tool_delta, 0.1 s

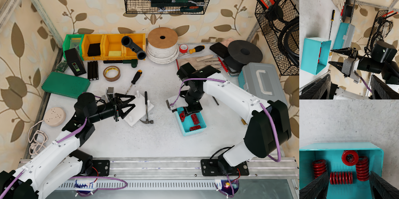R 134 724 343, -16 99 -6, -24 2 97, 47. L -93 633 342, 87 20 45, 8 -96 26, 47. Camera 840, -3 87 49, 100 4 0

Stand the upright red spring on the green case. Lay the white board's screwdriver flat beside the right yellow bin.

R500510527497509500501 L500500500500500500501
